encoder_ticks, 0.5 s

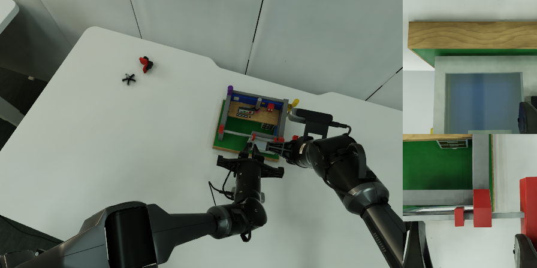R joints 21 114 -82 -12 42 25, 437 -156 125, 35 3 -94, 8 -100 0, 11. L joints -57 143 -95 84 51 55, 435 -52 72, 86 8 -51, -10 99 -2, 12. Camera 164 -1 733, 38 13 -92, 31 -95 0
2283,3351,1119,1910,2525,2334,11,1405,3676,962,3006,2634,2676,12

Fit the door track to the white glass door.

2297,3357,1106,1907,2534,2349,0,1405,3676,962,3006,2634,2676,11
